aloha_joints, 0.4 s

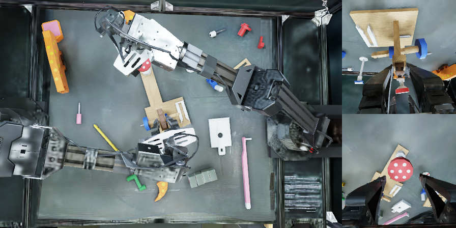R joints -22 50 -67 0 106 18, 200 49 165, 1 0 -100, 78 -62 0, 63. L joints -9 35 -23 27 90 60, 28 -8 114, 49 13 -86, -30 95 -2, 22. Camera 10 10 846, 5 -6 -100, 1 -100 6
[-0.156, 0.605, -0.397, 0.463, 1.576, 1.039, 0.35, -0.381, 0.877, -1.176, 0.000, 1.846, 0.314, 0.99]

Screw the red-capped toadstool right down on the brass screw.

[-0.148, 0.620, -0.403, 0.452, 1.585, 1.044, 0.00, -0.373, 0.866, -1.152, -0.007, 1.829, -0.583, 1.00]
